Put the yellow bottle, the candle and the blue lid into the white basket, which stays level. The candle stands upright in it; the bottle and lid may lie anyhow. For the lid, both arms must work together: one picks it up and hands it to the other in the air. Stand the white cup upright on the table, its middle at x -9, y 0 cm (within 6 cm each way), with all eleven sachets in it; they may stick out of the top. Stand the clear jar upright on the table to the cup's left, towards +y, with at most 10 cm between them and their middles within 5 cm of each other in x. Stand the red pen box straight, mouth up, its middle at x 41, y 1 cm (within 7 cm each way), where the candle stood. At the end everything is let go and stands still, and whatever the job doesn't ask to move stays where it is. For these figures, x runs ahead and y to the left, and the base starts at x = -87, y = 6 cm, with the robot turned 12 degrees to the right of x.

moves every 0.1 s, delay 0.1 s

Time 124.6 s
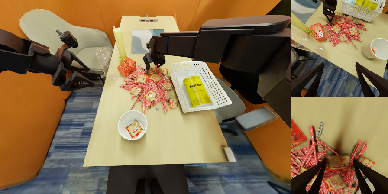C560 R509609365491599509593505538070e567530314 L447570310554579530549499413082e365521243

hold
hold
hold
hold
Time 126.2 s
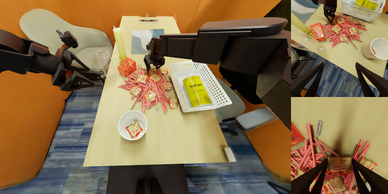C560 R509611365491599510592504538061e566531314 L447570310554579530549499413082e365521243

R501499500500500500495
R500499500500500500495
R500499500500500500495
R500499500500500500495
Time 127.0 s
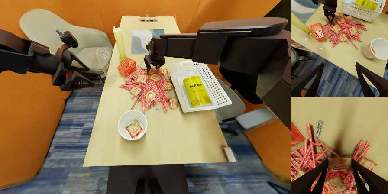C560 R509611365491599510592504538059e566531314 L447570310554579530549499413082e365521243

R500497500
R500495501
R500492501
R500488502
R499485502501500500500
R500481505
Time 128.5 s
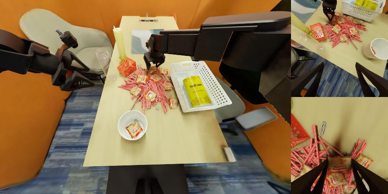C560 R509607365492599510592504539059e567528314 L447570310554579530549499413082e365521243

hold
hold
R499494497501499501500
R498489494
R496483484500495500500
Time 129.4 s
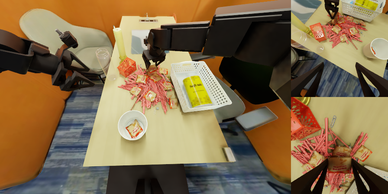C560 R505597354491599509588504548059e571522314 L447570310554579530549499413082e365521243

R492491467500490498500
R491493464500489497500
R489494460499487497500e503499499
R493497473500491498500e503502499
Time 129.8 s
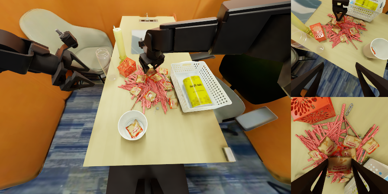C560 R503593342494600507581501559059e573519313 L447570310554579530549499413082e365521243

R491498472499492500500
R492497467499491499500
R489496460499488499500
R492495474500491499500
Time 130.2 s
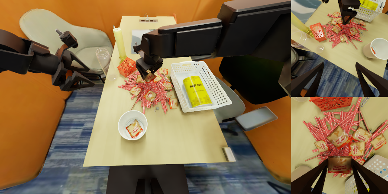C560 R500592332493600505576502565059e573519313 L447570310554579530549499413082e365521243

R492495475500491499500
R491496469500490498500
R488495460500487498500
R489497471500490498500
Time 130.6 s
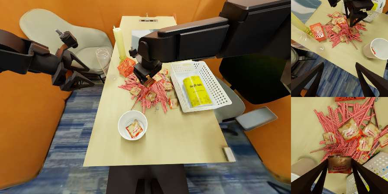C560 R498589320493600504568502574059e573517313 L447570310554579530549499413082e365521243

R490498471500490498500
R491498468500490498500
R487497459500486498500
R489499471500489499500
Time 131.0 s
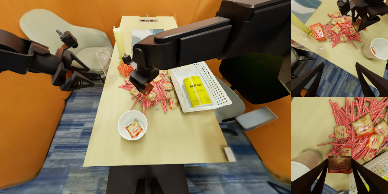C560 R495588311495600503561501580059e569516314 L447570310554579530549499413082e365521243

R491500472500490499500
R492501468500490498500e479492502
R488501459500487498500e471491503
R490499470500489498500
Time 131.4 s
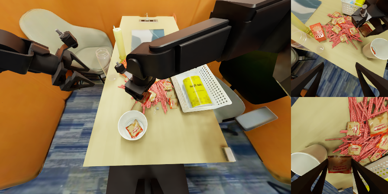C560 R491587298496600502549500587059e563514315 L447570310554579530549499413082e365521243

R492501471499490498500
R493503468500490498500
R490503461500488498500
R492502468499489498500
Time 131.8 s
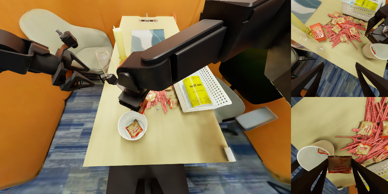C560 R489587289497600501541500591059e555513315 L447570310554579530549499413082e365521243

R494503475499492498500
R496503479500493499500
R495504477499492499500
R496503479499493499500
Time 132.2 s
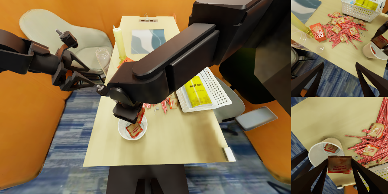C560 R486587280498600501531500595059e548513315 L447570310554579530549499413082e365521243

R497504484499495499500
R498504485499496499500
R498504487499496499500
R498504486499495499500
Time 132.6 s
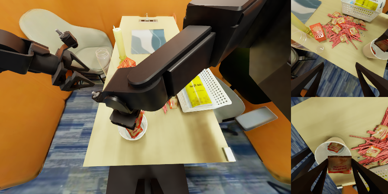C560 R485587277498600501529500596059e544513314 L447570310554579530549499413082e365521243

R498504486499496499500
R498504486499496499500
R499504488499496499500
R500504491499497499500
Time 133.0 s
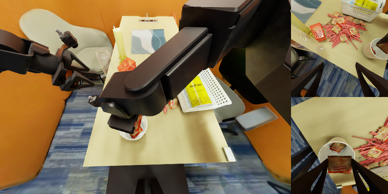C560 R484587275499600501526499597059e542513314 L447570310554579530549499413082e365521243

R501504493
R501504494
R501504494
R500504494
R499503494
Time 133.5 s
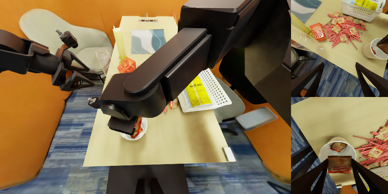C560 R484587274499600501524499597059e541513314 L447570310554579530549499413082e365521243

R499502496
R501501497
hold
hold
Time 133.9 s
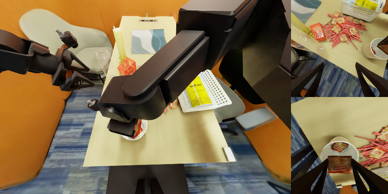C560 R484588272499600500523500597059e540514314 L447570310554579530549499413082e365521243

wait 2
R501506501
R502511501
R504514501
R504513502
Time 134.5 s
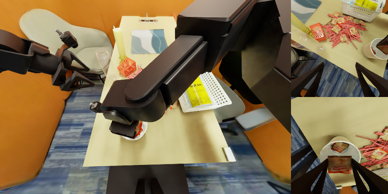C560 R485591272500600500522500597059e540516314 L447570310554579530549499413082e365521243

R503512503
R501512503
R500512504
R500512504
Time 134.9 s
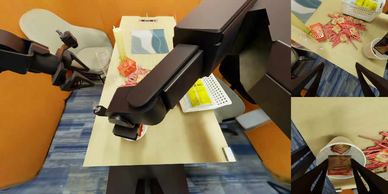C560 R486595271500600500522500598059e539519314 L447570310554579530549499413082e365521243

R500507504e504511501
R500506504e505511501
R500508503
R500506506
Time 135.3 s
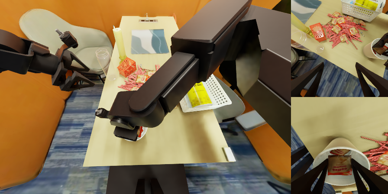C560 R485599271499600500521500598059e539523314 L447570310554579530549499413082e365521243

R501506506
R501507506
R501507505
R501506505
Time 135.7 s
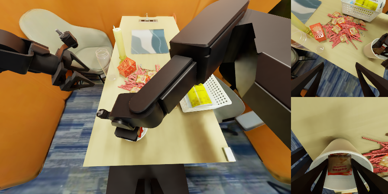C560 R485600271500600500521500598059e539524314 L447570310554579530549499413082e365521243

R501503506500502500514
R501501506e506505501
R501501506e506504501
R500501504500503500495
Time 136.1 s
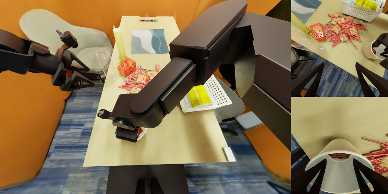C560 R485601272499600500521500598068e539526314 L447570310554579530549499413082e365521243

R500501504500502500495
R500501503
R501500502
hold
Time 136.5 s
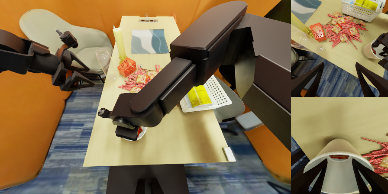C560 R486602272500600500522500597064e540526314 L447570310554579530549499413082e365521243

hold
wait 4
R500496503500500500493
R500492506500500500493
R500486507
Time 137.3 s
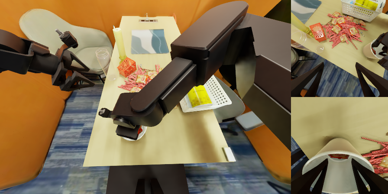C560 R486602272500600499523501597059e541526314 L447570310554579530549499413082e365521243

R499482505
R498474504
R499468503
R499465502
